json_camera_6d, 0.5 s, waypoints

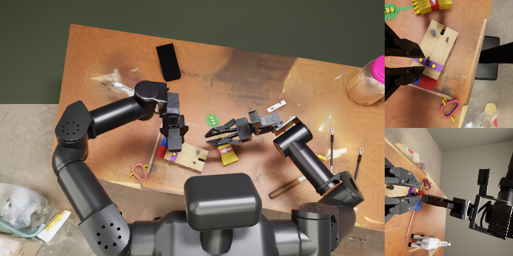R 63 41 1198, -95 25 18, -18 -93 32, 18. L -66 59 1247, 1 51 86, -100 7 -4, 18. Camera 1315, 1 -32 -95
{"right": {"position": [0.063, 0.041, 1.198], "rotation": [-0.246, -0.274, -0.929, -0.181, -0.929, 0.322], "gripper": 0.018}, "left": {"position": [-0.066, 0.059, 1.247], "rotation": [0.083, 0.858, -0.506, -0.997, 0.074, -0.038], "gripper": 0.018}}

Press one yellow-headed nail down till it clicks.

{"right": {"position": [0.063, 0.041, 1.198], "rotation": [-0.245, -0.273, -0.930, -0.183, -0.929, 0.321], "gripper": 0.019}, "left": {"position": [-0.061, 0.055, 1.248], "rotation": [-0.215, 0.903, -0.371, -0.976, -0.209, 0.057], "gripper": 0.019}}
